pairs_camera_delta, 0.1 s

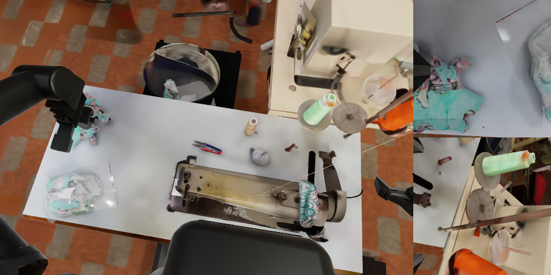R 503 94 683, -19 -57 80, 98 -20 9, 107. L -421 -44 876, -20 25 95, -96 -22 -15, 0. Camera 944, 0 -30 -95

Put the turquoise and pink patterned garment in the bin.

L: position x=+1 y=+3 z=+8 grip=+41
